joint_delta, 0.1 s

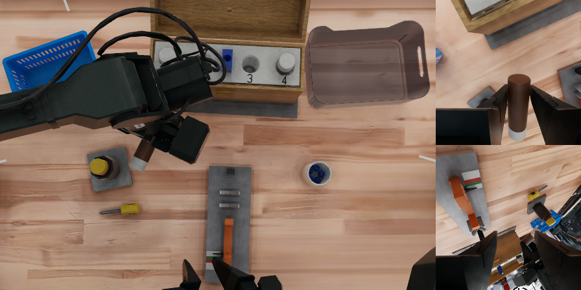R joints 26 136 123 -70 44 -58, -104 28 127, 60 37 -71, -2 89 45, 44. L joints 19 111 89 -66 4 -45, 107 105 98, -5 -5 -100, -43 -90 7, 26. Camera 2 1 858, 11 0 -99, 0 -100 0

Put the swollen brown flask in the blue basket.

R500500500500500500501 L542468455499494602474
